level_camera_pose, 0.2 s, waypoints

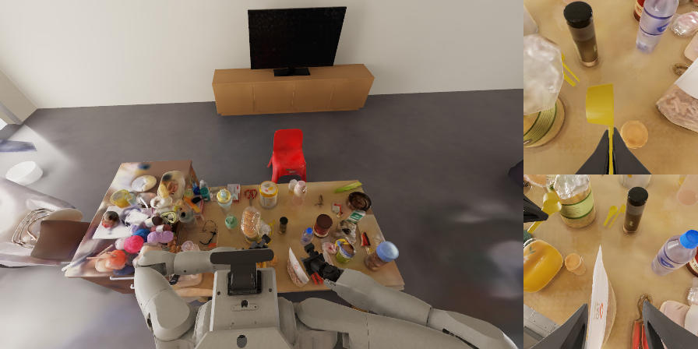R 204 1091 355, -35 71 62, 87 0 49, 45. L 6 1180 439, 52 69 51, 71 0 -71, 2. Camera 1395, -1 77 64, 100 2 0
R551773339465571562587500549045 L501795360552569551571500429002

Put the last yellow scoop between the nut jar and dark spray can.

R550773339465571561587501549046 L511805367552563557574500433000
